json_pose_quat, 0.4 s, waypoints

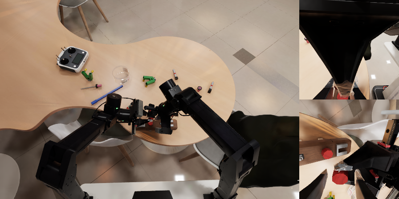R 343 -11 159, -1 55 -84, 0 84 55, 42. L 347 0 142, -2 -96 -29, -100 2 0, 22. Camera 48 6 877, 48 -1 -88, -3 -100 -1
{"right": {"position": [0.343, -0.011, 0.159], "rotation": [0.005, 0.001, -0.958, -0.286], "gripper": 0.042}, "left": {"position": [0.347, 0.000, 0.142], "rotation": [0.423, 0.562, -0.575, 0.417], "gripper": 0.022}}

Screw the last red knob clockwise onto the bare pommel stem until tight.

{"right": {"position": [0.347, -0.011, 0.158], "rotation": [0.000, -0.004, -0.960, -0.281], "gripper": 0.043}, "left": {"gripper": 0.012}}
